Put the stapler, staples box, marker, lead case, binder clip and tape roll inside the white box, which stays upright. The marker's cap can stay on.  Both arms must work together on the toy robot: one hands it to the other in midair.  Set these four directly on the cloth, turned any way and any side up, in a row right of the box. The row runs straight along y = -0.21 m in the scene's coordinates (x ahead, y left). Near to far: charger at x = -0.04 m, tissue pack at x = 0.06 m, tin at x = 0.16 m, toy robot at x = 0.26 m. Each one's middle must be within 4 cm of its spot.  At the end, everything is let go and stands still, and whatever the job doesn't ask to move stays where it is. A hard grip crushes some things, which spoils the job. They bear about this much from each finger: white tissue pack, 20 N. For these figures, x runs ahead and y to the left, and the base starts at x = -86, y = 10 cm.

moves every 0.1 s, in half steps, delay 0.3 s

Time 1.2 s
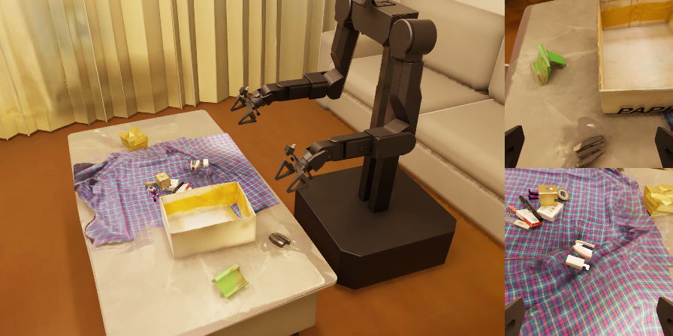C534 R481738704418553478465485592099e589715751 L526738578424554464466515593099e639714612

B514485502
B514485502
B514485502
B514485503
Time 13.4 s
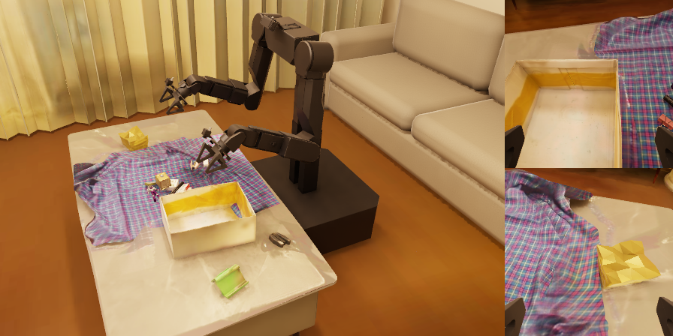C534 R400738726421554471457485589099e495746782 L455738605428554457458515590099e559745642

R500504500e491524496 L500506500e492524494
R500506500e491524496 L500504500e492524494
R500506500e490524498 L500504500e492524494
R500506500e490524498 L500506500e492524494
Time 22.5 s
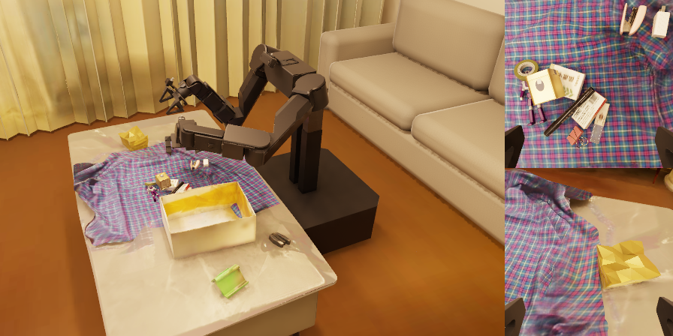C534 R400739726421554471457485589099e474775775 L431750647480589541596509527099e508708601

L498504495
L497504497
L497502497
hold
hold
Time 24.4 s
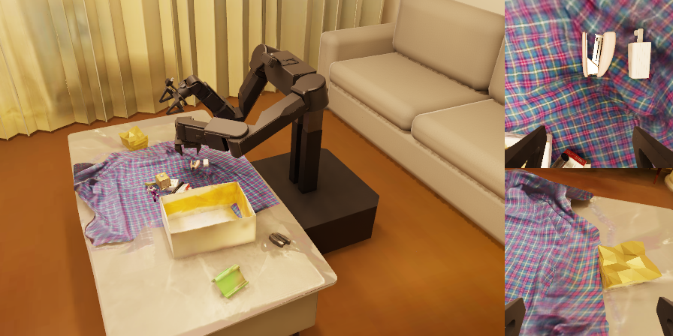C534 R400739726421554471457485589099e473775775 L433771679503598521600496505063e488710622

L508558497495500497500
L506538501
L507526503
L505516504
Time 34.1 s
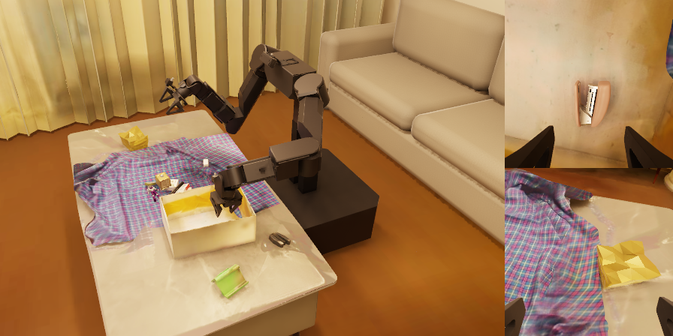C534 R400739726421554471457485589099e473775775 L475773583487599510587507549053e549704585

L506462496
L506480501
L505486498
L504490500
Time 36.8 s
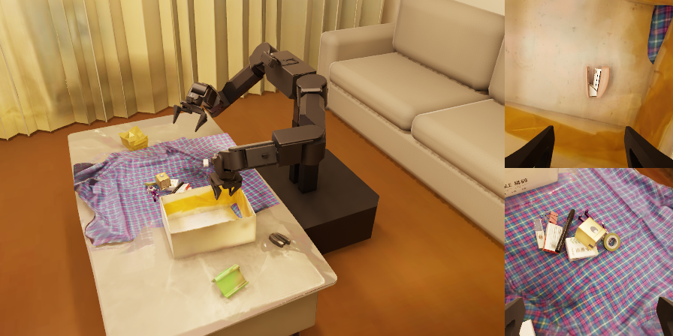C534 R431743684469568434405479523099e449752783 L476755582485599509587509549053e551692584

R537578543533484480500e476444524
R524564544529490485500e482454520
R516550538522494490500e487466514
R505532527514498493500e492478512
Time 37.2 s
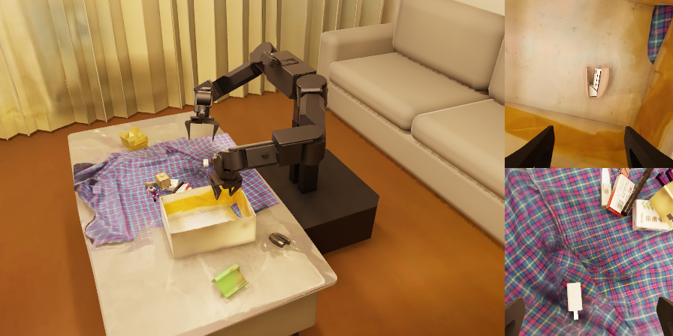C534 R446759687495585448400492497099e442739788 L476755582485599509587509549053e551692584

R497518516508500497500e497490507
R490508507
R490508507
R491506505
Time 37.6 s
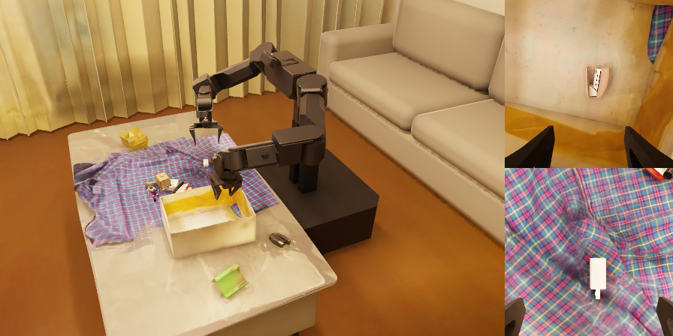C534 R451767692504591459400501491099e439733790 L476755582485599509587509549053e551692584

R491506505
R491506505
R493506506
R496504505
R497504503
hold
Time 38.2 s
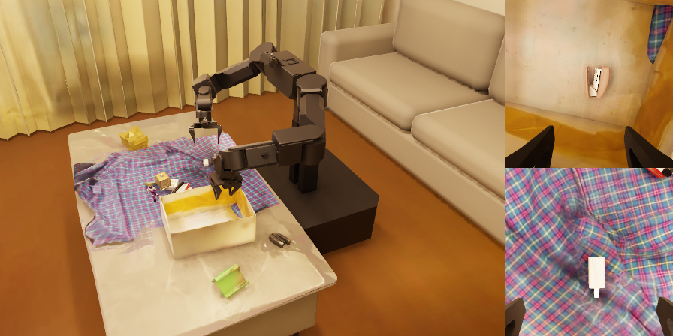C534 R450767693504591460400501491099e439732790 L476755582485599509587509549053e551692584

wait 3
R498510499504500500495
R499520497506500501495
R499528493511500501490
R502530490511500501490e480472471
R506530483509498500490e476466465
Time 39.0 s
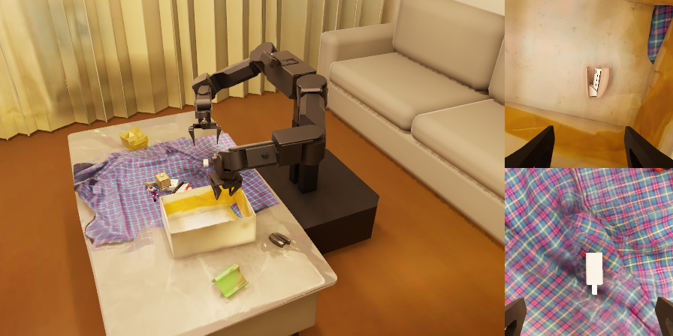C534 R449769693503592462400500492096e439732790 L476755582485599509587509549053e551692584

R506528487513494501490
R507546484510498498490
R516560479505496498490
R515566481502498496490e497512468
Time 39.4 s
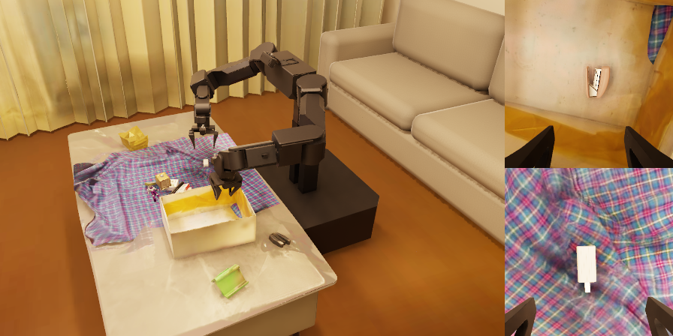C534 R447774694501595469400499493080e436727787 L475755582485599509587509549053e551692584

R518570484502498495490e498512471
R515560487503496497490
R512548479498498499490
R518540484501498498490
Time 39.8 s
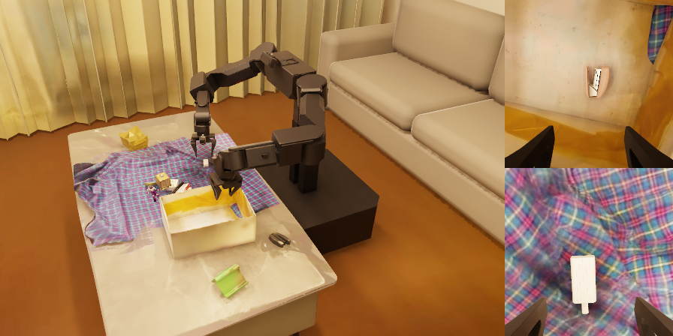C534 R447785693501596473400500494063e436729783 L475755582485599509587509549053e551692584

R521532488502496496493
R517514486499496497490
R515510487499496497490
R517508488499496497490
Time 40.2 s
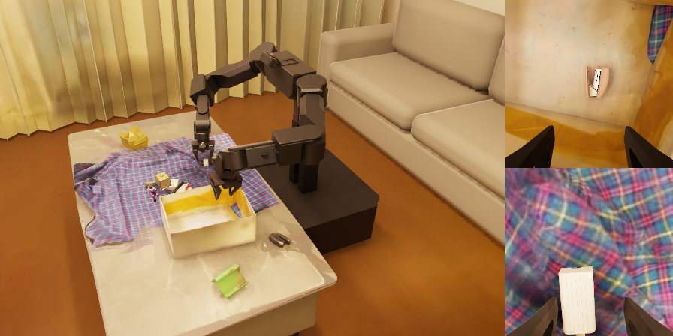C534 R446792692501596474400499494048e436731781 L475755582485599509587509549053e551692584

R517508488499498497490
R519506487499496497490
R521506488499496497490
R516506490498498499490
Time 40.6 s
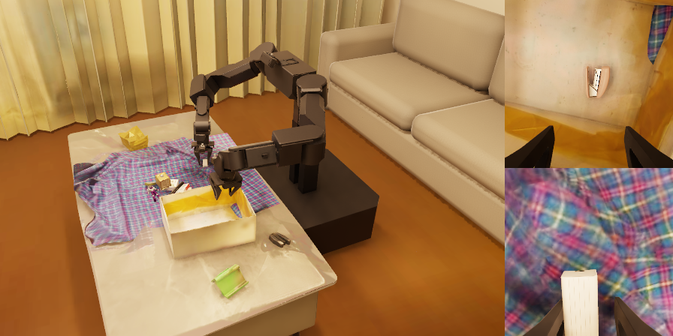C534 R446793692501597474400499494032e436731781 L475755582485599509587509549053e551692584

R509504495498498499490
R507504499499498497490
R505504498501500498495
R504504500500500500495
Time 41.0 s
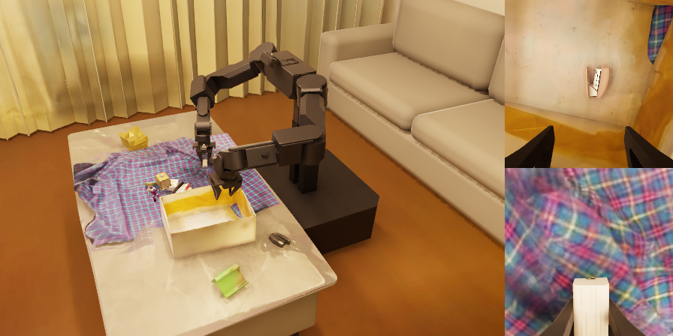C534 R448794690502596473400500493021e436732780 L475755582485599509587509549053e551692584

R505494498498500499495
R504484500501500498505
R502468501
R499450497
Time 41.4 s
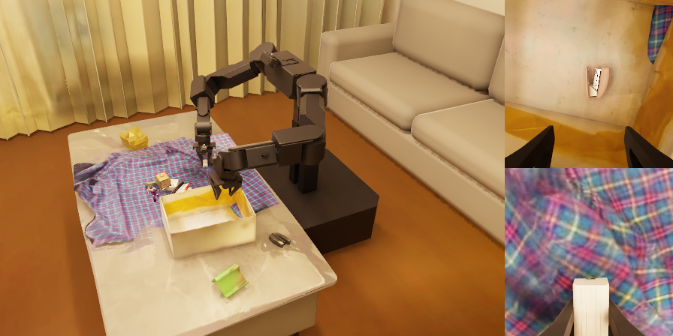C534 R448794690502596473400500492021e436732779 L475755582485599509587509549053e551692584

R493448492495500502500e486464502
R482452492493500506500e484462501
R484472501498500505500
R491490505
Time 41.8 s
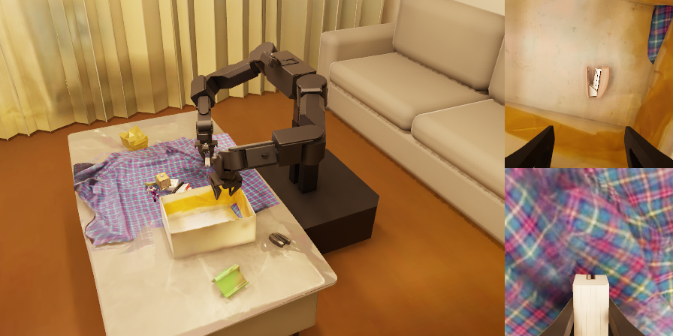C534 R451791691505597475400503492021e436731779 L475755582485599509587509549053e551692584

R490494507
R490494507
R490494507
R490494507
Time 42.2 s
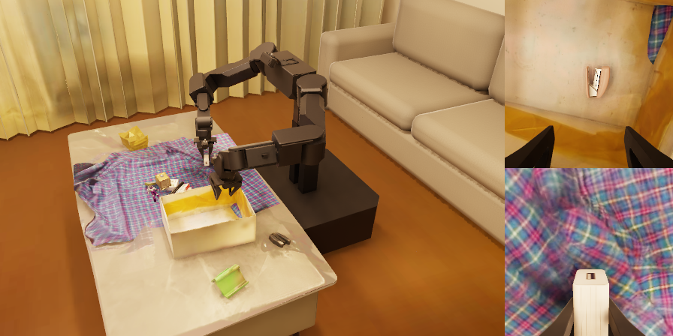C534 R450786689503596473400501491021e435728779 L475755582485599509587509549053e551692584

R490494507
R491494505
R495496502
R497500501
hold
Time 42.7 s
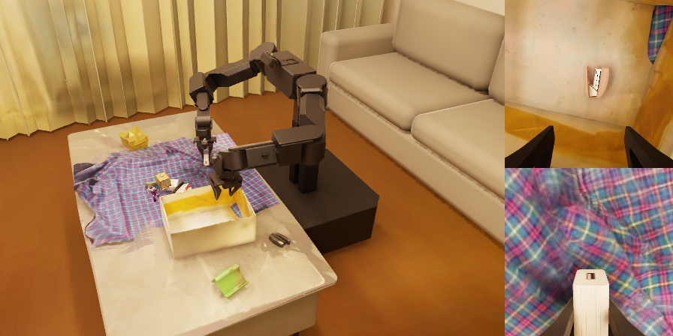C534 R449786689503596473400501492021e435727779 L475755582485599509587509549053e551692584

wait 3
R486506502
R472510503
R452522504
R439530503
R455536506504506502500
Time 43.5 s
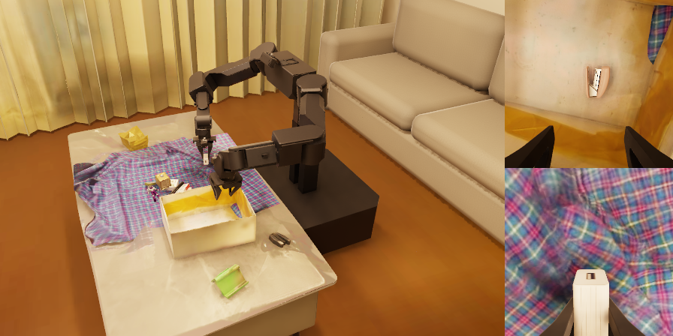C534 R448785690503596472400501491021e434726780 L475755582485599509587509549053e551692584

R475538506504504502500
R495534502
R497530501
R503524499
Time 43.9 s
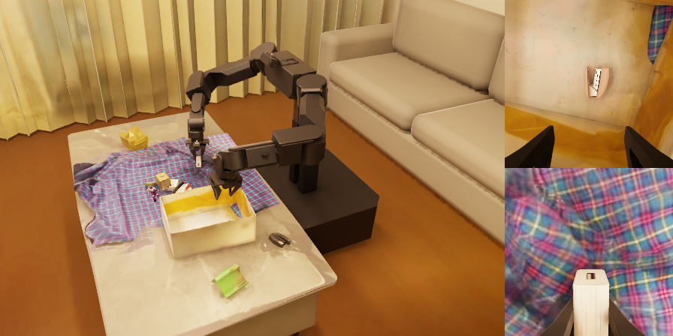C534 R440789690503596472400500492021e434726780 L475755582485599509587509549053e551692584

R505518498
R505512498500500500524
R506512496500500500524
R506512496500498500515
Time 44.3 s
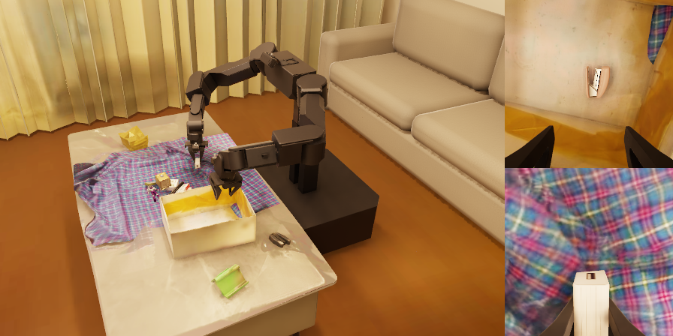C534 R439792691502596473400500493021e434726780 L475755582485599509587509549053e551692584

R506512496
R503510497
R502506496
R502504496
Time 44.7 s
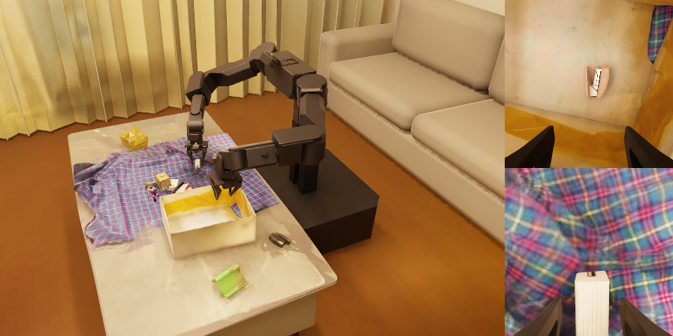C534 R439793691502596473400500493043e434727780 L475755582485599509587509549053e551692584

R503502497
R504502495
R504502495
R503502497
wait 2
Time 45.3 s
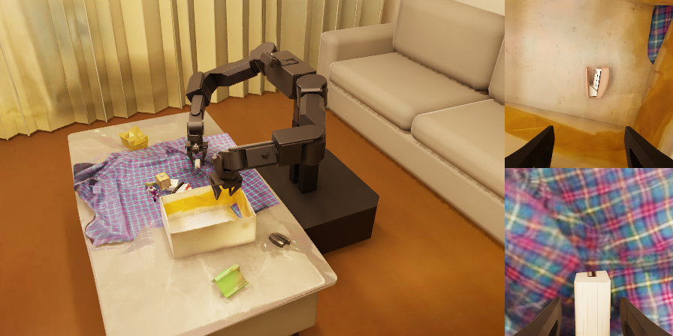C534 R439793691502596473400500493043e435727780 L475755582485599509587509549053e551692584

hold
R500486500500504500500
R500472500500510500500
R494432489498522499500
R488396477496534498500
R461386441492548503509
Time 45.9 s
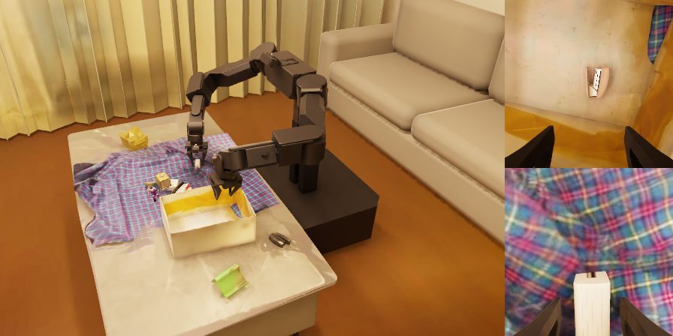C534 R439793691501597474400500495043e434727779 L475755582485599509587509549053e551692584

R447394410492558503510
R439432387494558499514e482462380
R421462383496560500510e491456366
R404484397503560503514
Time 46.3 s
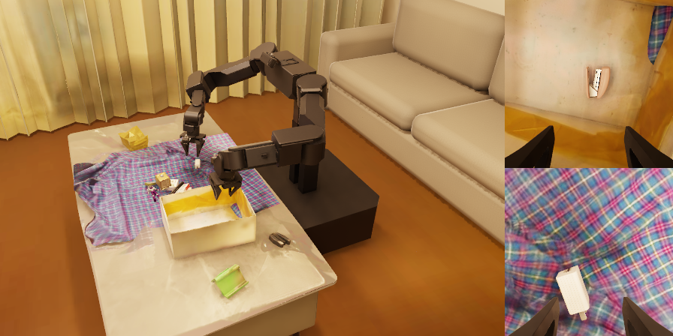C534 R433778686493597476404499528049e433724775 L475755582485599509587509548053e551692584

R409498400502560501510
R422502416503554499510
R429496428501546498506e528468390
R442510458498530499500e521478430
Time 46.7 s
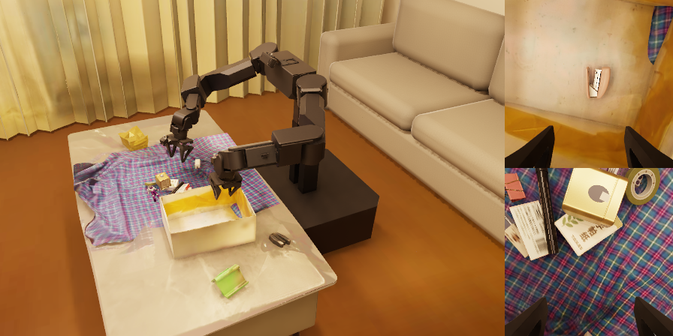C534 R419771663482596479424500565067e433718750 L475755582485599509587509548053e551692584

R456532485501518503500
R478544505503508499500
R495544506504504495500
R502520501
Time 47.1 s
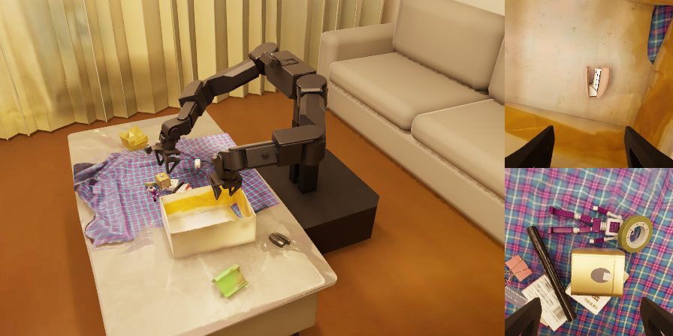C534 R409772649477596483442501582074e438715730 L476755582485599509587509549053e551692584

R503506497
R503502497
hold
hold
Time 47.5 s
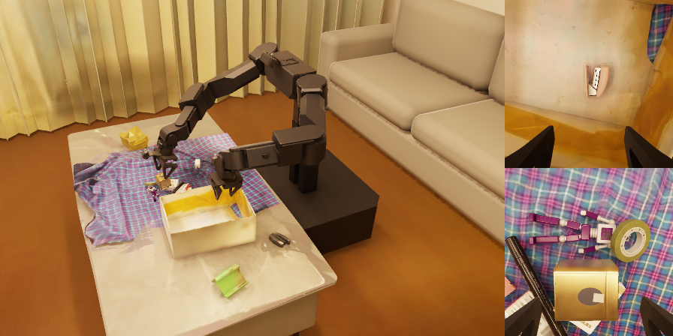C534 R407778650477596485445499583074e439718728 L476755582485599509587509549053e552692584

hold
hold
hold
hold
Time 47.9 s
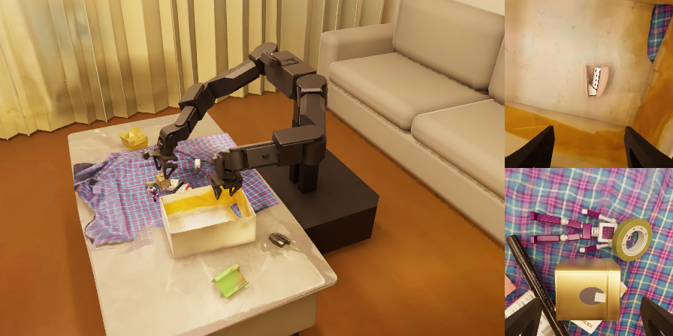C534 R407778650477596485445500583074e439718728 L476755582485599509587509549053e552692584

hold
R499514497
R500526496
R500540496
R501552498
R501544503
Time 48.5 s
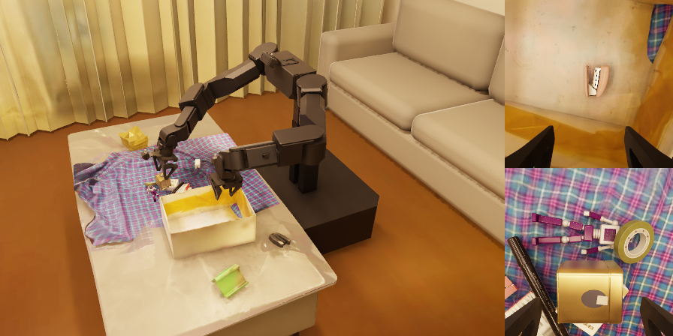C534 R407778649477596485444500583074e440718727 L476755582485599509587509549053e552692584

R498528504
R499512502500500500495
R502508501498500499495
R504508502499500497490
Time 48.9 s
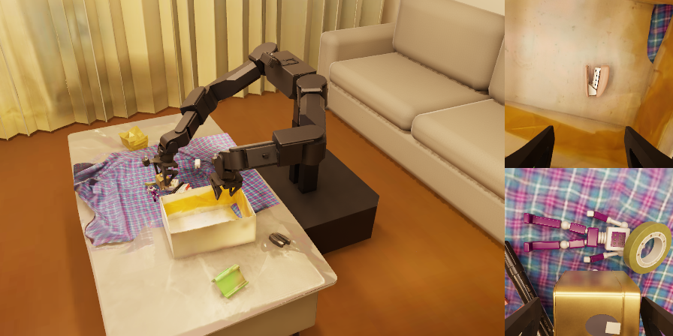C534 R406785648477596485444499583074e442721725 L476755582485599509587509549053e552692584

R503508503501500498490
R501506503500502500490
R501506503500502500490
R502506501501500498490
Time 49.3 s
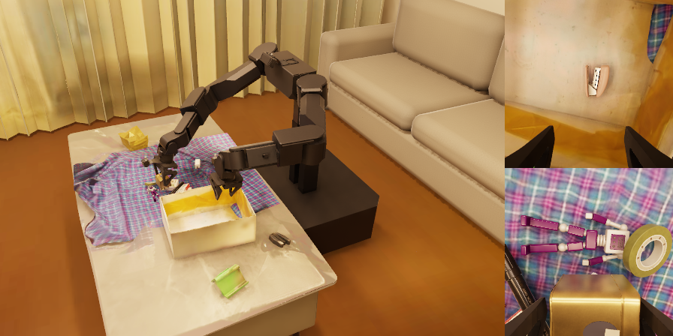C534 R406786648477596485444499583063e442721724 L476755582485599509587509549053e552692584

R500504500500500500490
R499502502500500500490
R500502500500500500495
R500502500500500500495
